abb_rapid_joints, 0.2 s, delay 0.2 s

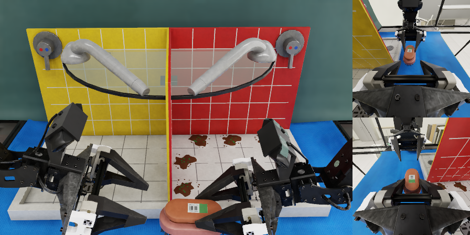R joints 10 9 55 16 -48 -7, -31 -39 106, 4 96 -29, 100 -4 0, 44. L joints -12 -1 57 -20 -38 12, -39 56 134, 2 -94 -34, -100 -2 -1, 62. Camera -407 -1 508, 85 1 -52, 0 -100 0
T_ROB_R: MoveAbsJ [10.2,8.9,55.4,15.6,-48.0,-6.6], vmax, fine, tool0;
T_ROB_R: g_MoveTo 44.4;
T_ROB_L: MoveAbsJ [-12.0,-1.1,57.5,-19.9,-38.0,11.8], vmax, fine, tool0;
T_ROB_L: g_MoveTo 61.9;

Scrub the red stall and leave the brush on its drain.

T_ROB_R: MoveAbsJ [10.7,4.3,63.6,29.0,-54.4,-10.4], vmax, fine, tool0;
T_ROB_R: g_MoveTo 0.0;
T_ROB_L: MoveAbsJ [-15.1,-14.2,61.9,-29.4,-29.9,20.9], vmax, fine, tool0;
T_ROB_L: g_MoveTo 62.6;
